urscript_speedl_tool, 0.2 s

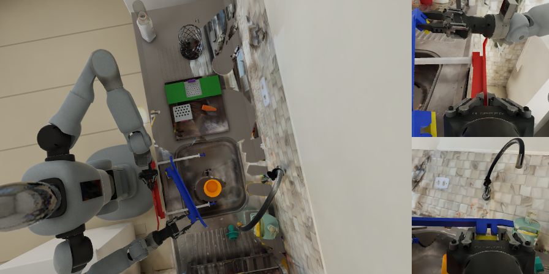R -56 1334 -259, 85 -16 50, 47 -21 -86, 42. L -248 1395 -130, 9 65 -75, -98 -9 -20, 7. Camera 1456, 1 100 9, 100 -1 0

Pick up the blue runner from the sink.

speedl(in_tool([0.001, 0.005, -0.001, -0.02, 0.00, 0.01]), a=5) # right
rq_move(255) # right
speedl(in_tool([-0.013, -0.003, 0.013, 0.00, 0.00, 0.00]), a=5) # left
rq_move(255) # left
